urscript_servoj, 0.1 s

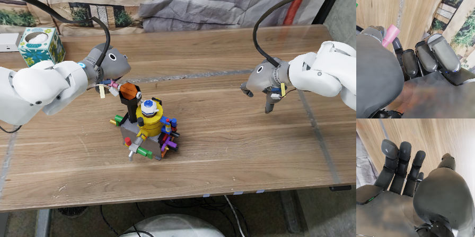R joints -34 -77 -21 -122 -31 18 55, 504 -275 208, -13 5 -99, 90 43 -10, 58, tips -67 129 239, -68 201 237, -92 134 186, -105 129 163, -107 127 139. L joints -78 36 159 -131 -4 39 14, 560 138 242, 38 39 -84, 87 -47 17, 14, tips -68 148 217, -67 175 218, -36 153 135, -15 153 131, 1 157 123. Camera 23 -17 876, 55 -3 -84, -5 -100 0
servoj([-0.5899, -1.3418, -0.3608, -2.1320, -0.5496, 0.3125, 0.9667]) # right
rq_move(99) # right
set_thumb([-0.067, 0.129, 0.239]) # right
set_index([-0.068, 0.201, 0.237]) # right
set_middle([-0.092, 0.134, 0.186]) # right
set_ring([-0.105, 0.129, 0.163]) # right
set_little([-0.107, 0.127, 0.139]) # right
servoj([-1.3633, 0.6212, 2.7691, -2.2898, -0.0681, 0.6744, 0.2389]) # left
rq_move(217) # left
set_thumb([-0.068, 0.148, 0.217]) # left
set_index([-0.067, 0.175, 0.218]) # left
set_middle([-0.036, 0.153, 0.135]) # left
set_ring([-0.015, 0.153, 0.131]) # left
set_little([0.001, 0.157, 0.123]) # left

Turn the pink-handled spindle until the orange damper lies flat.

rq_move(93) # right
set_index([-0.068, 0.200, 0.237]) # right
set_ring([-0.105, 0.129, 0.162]) # right
servoj([-1.2674, 0.7011, 2.8012, -2.3826, 0.0439, 0.8930, 0.3816]) # left
rq_move(255) # left
